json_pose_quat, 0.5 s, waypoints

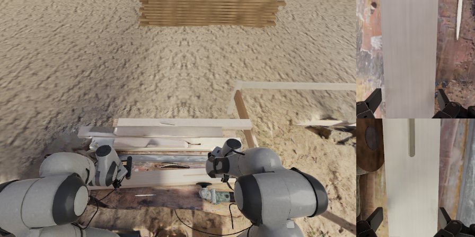R 401 -292 57, 0 0 -100, 100 8 0, 88. L 354 318 58, 0 0 -100, -100 -8 0, 88. Camera -53 -33 1150, 63 1 -78, 3 -100 1
{"right": {"position": [0.401, -0.292, 0.057], "rotation": [0.002, -0.679, -0.734, 0.000], "gripper": 0.088}, "left": {"position": [0.354, 0.318, 0.058], "rotation": [0.000, 0.735, -0.679, 0.000], "gripper": 0.088}}

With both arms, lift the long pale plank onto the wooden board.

{"right": {"position": [0.403, -0.291, 0.027]}, "left": {"position": [0.355, 0.318, 0.027], "rotation": [0.000, 0.734, -0.679, 0.001]}}
